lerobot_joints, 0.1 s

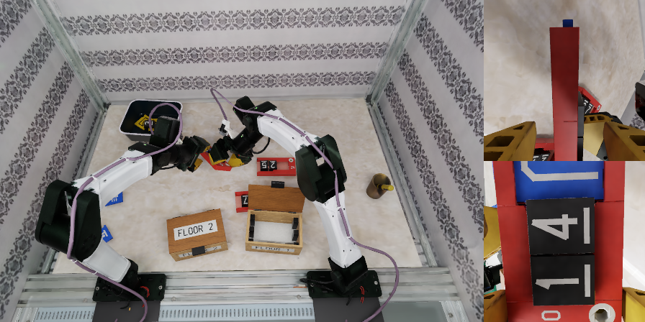R joints 31 130 113 -62 -45 11, 350 41 116, -24 68 -69, 32 -61 -72, 70. L joints -23 91 61 -18 17 -72, 374 101 135, 48 -50 -72, 50 -51 70, 44. Camera -167 -41 893, 56 2 -83, -1 -100 -3
{"right_j1.pos": 30.8, "right_j2.pos": 130.0, "right_j3.pos": 112.9, "right_j4.pos": -61.8, "right_j5.pos": -45.4, "right_j6.pos": 10.5, "right_grip.pos": 75, "left_j1.pos": -22.6, "left_j2.pos": 90.9, "left_j3.pos": 61.3, "left_j4.pos": -18.5, "left_j5.pos": 17.5, "left_j6.pos": -72.5, "left_grip.pos": 47}

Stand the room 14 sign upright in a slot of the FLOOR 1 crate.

{"right_j1.pos": 30.7, "right_j2.pos": 130.1, "right_j3.pos": 113.0, "right_j4.pos": -61.7, "right_j5.pos": -46.2, "right_j6.pos": 10.3, "right_grip.pos": 64, "left_j1.pos": -22.5, "left_j2.pos": 90.7, "left_j3.pos": 61.0, "left_j4.pos": -18.6, "left_j5.pos": 17.6, "left_j6.pos": -72.8, "left_grip.pos": 48}
